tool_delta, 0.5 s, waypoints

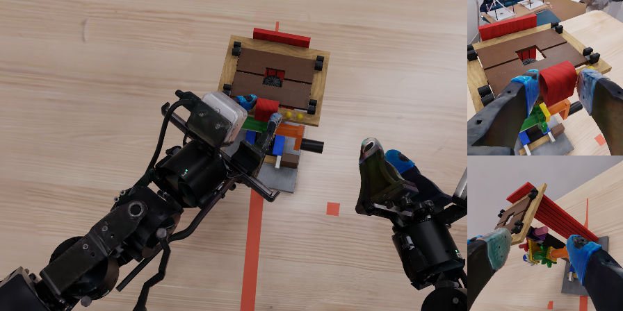R 168 660 236, -28 19 94, 69 72 6, 44. L 35 663 289, 64 24 73, 76 -6 -65, 29. Camera 909, 0 94 33, 100 0 0

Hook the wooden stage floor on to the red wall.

R500500500500500500501 L490501500501508506471
